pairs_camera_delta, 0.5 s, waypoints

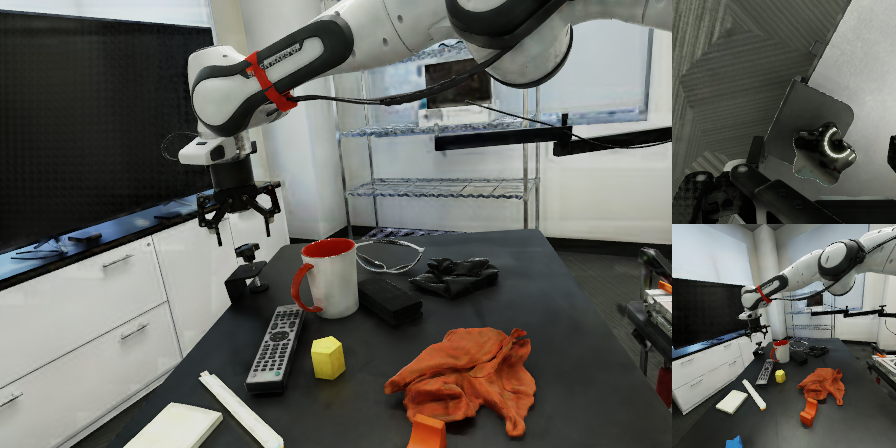R -177 32 856, 9 93 36, 95 -19 23, 88. Camera 349, -14 -95 -28

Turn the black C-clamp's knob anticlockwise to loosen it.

position x=+17 y=-60 z=-40 rotation rx=-0.4 ry=+0.3 rz=-1.0
